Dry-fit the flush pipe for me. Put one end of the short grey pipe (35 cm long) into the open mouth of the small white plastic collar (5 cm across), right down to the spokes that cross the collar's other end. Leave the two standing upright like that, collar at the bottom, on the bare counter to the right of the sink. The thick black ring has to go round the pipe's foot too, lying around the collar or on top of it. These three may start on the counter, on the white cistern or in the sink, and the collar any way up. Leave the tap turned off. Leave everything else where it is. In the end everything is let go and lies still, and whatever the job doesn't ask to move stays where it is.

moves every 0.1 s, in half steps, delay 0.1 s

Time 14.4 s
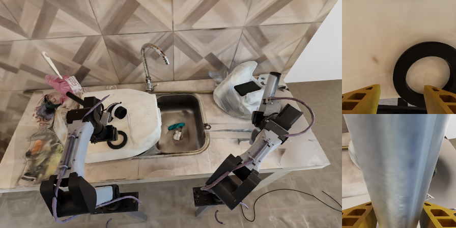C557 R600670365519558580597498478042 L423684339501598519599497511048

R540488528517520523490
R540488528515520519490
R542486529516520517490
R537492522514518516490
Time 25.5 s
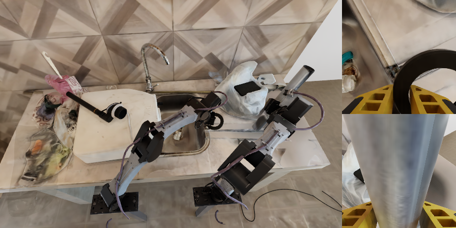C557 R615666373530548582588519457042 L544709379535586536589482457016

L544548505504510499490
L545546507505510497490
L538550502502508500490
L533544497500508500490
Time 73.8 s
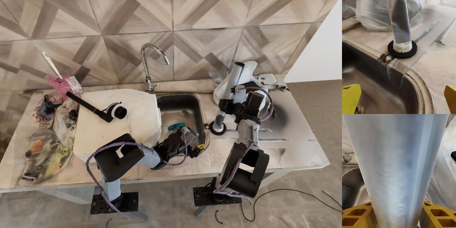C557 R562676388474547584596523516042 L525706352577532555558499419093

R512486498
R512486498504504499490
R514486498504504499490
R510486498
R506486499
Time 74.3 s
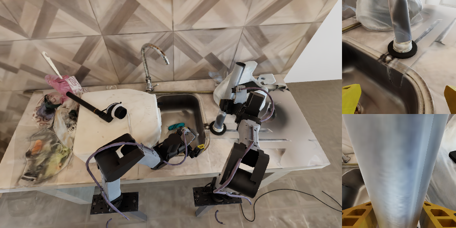C557 R564676387475547585596523515042 L525706352577532555558499419093

R502486500
R502490500
R502492500
R502496500
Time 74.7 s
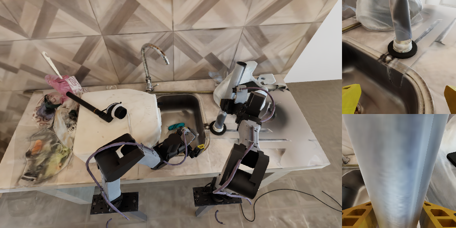C557 R564675387476546585596523515042 L525706352577532555558499419093

hold
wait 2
R502504502
R506510501
R504518501
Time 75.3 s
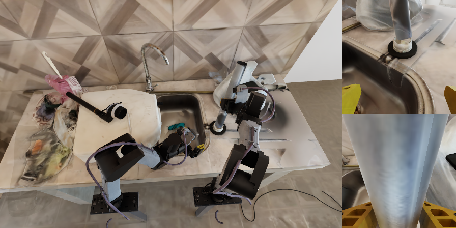C557 R564674388476545586596522515042 L525706352577532555558499419093

R502528498
R498538500
R500542500493498503490
R501544504493500503490
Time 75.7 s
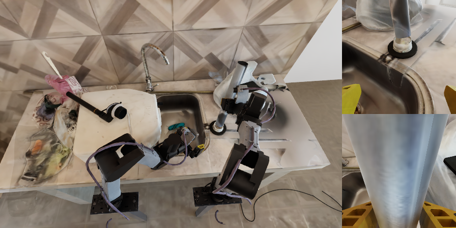C557 R565674388477543587597520516042 L525706352577532555558499419093

R503548507491500503490
R498548498498500500490
R494544489505500497490
R486542472513500494490
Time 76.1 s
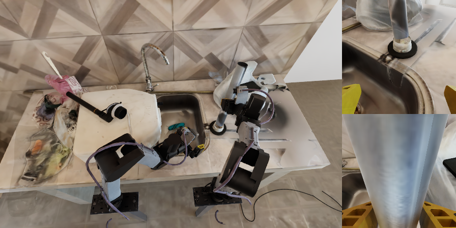C557 R565678389477540589597518517042 L525706352577532555558499419093

R482532461520500491490
R485520467513500494490
R486520470509500495490
R490522472511500494490
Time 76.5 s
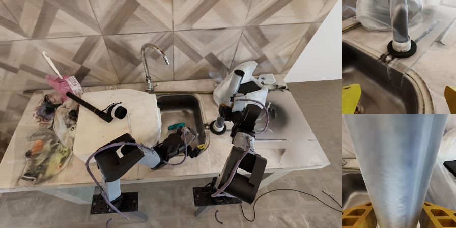C557 R563680384479530593598510519042 L525706352577532555558499419093

R488526472511500494490
R490526474507502497490
R493524483
R494522485502502498490
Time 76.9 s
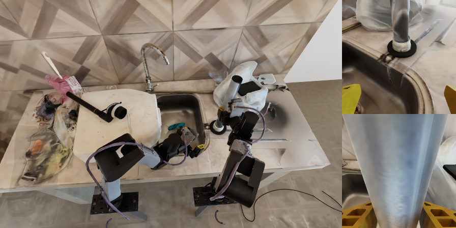C557 R561681380480523595598506520042 L525706352577532555558499419093

R496520487505502497490
R494526485502502498490
R494530485500502500490
R498528490
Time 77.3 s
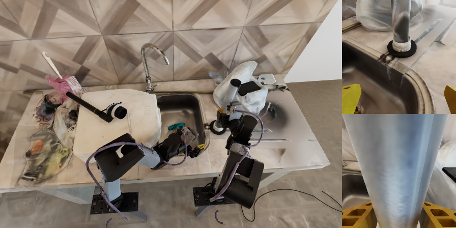C557 R560681378480518596598501520042 L525706352577532555558499419093

R499528494
R501526496493502503490
R501526496493502503490
R501526496493502503490
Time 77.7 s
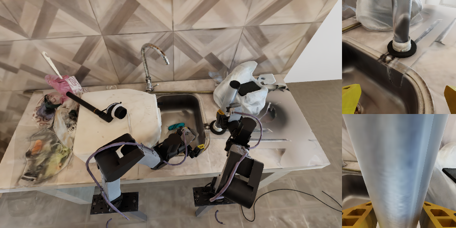C557 R560682377480517597598501520042 L525706352577532555558499419093

R500526498493502503490
R502522498493502503490
R502520498493502503490
R502520498493502503490
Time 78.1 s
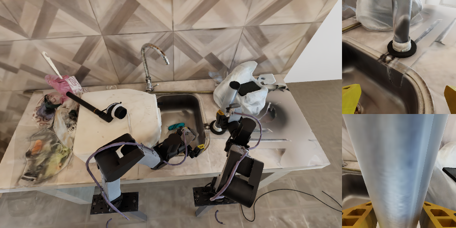C557 R560682377480516597598501520042 L525706352577532555558499419093

R502518498493502503490
R500518498493502503490
R500518498494500501490
R500516498494500501490
R500516498
R500514498
R500512498
R500510498
R500508498
R500508498
R500508498
R500508498
R500506498
R500506498
R500506498
R500506498
R500506498
R500506498
R500506498498500500540
R500508498498500500540
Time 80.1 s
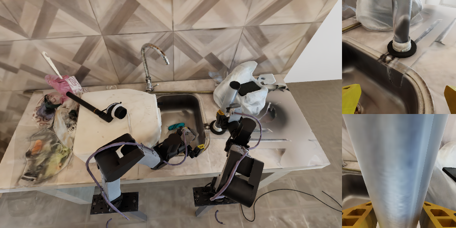C557 R560683377480518596598502520049 L525706352577532555558499419093

R500504500500500500538
R505460509515500494509
R505456509515500494500
R503464507511500496500
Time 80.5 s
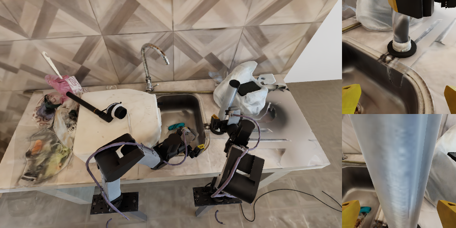C557 R559689376480523595598506519087 L525706352577532555558499419093

R503468509511500496500
R503474509509500497500
R505472491
R508470473
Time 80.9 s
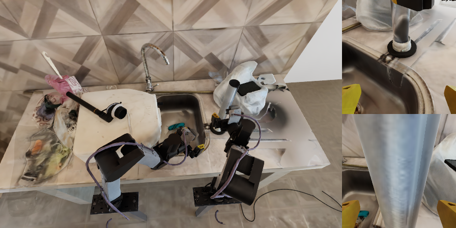C557 R560686376481520596598503519087 L525706352577532555558499419093

R509460455502498498505
R504458444502496498505
R500460445502494498500
R497462451504492499500
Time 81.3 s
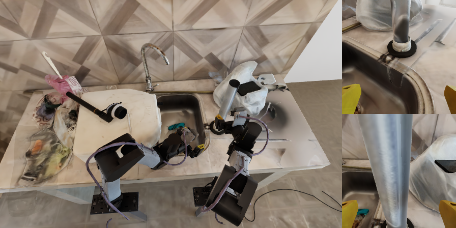C557 R564679367485520597599504515092 L525706352577532555558499419093

R492478471504490499500
R490486488504490499500
R488498498500490500500
R492500499498492500500
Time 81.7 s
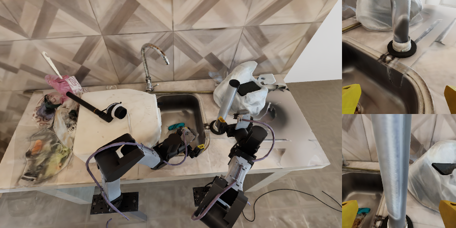C557 R563676364483518597599503517092 L525706352577532555558499419093

R494500499
R494500501
R496500501
R498502500
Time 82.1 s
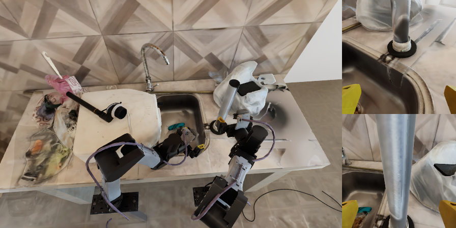C557 R563676364481519596598502519092 L525705352577532555558499419093

R498504500
hold
hold
hold
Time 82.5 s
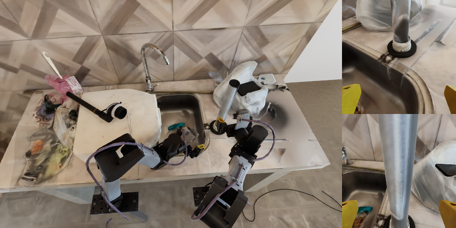C557 R563676364480519596598502520092 L525705352577532555558499419093

hold
hold
hold
hold
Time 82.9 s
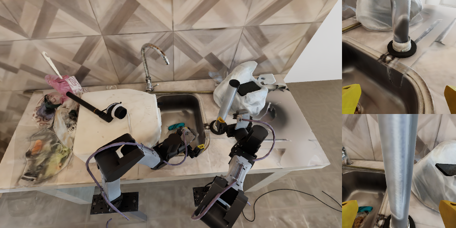C557 R563676364480519596598502520092 L525705352577532555558499419093

hold
hold
hold
hold
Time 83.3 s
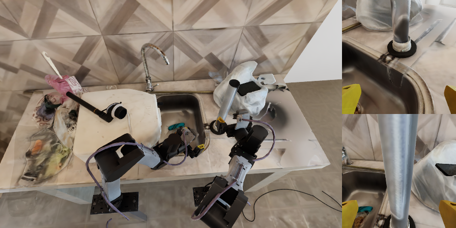C557 R563676364480519596598502520092 L525705352577532555558499419093

hold
hold
hold
hold
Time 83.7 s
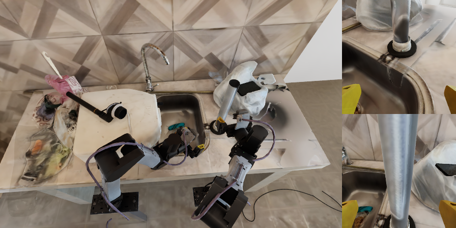C557 R563676364480519596598502520092 L525705352577532555558499419093

done
